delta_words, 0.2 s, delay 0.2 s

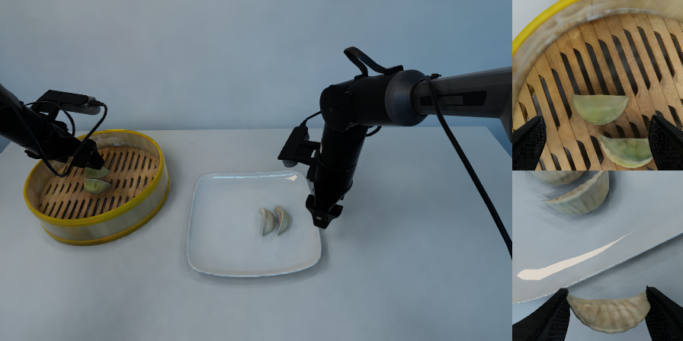R 111 452 365, -2 100 3, 41 -2 91, 54. L -357 431 483, 13 89 43, 96 0 -28, 74. Camera 513, -1 70 72, 100 2 0

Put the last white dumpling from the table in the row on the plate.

R left 56 up 24 away 6 ccw 10 tipleft 2 close 5 L right 0 tipaway 0 open 1
